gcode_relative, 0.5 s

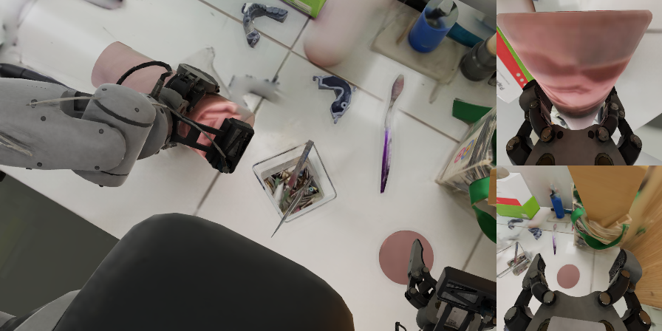R 348 -239 164, 94 15 -30, 16 -99 0, 121. L 355 190 112, 44 -9 -89, -90 2 -44, 96. Camera 168 -11 1183, 14 8 -99, 48 -88 0

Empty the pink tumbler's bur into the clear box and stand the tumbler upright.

T2 G91 G1 X36.0 Y-39.7 Z6.4 A-0.7 B-13.9 C-14.4 S71.9
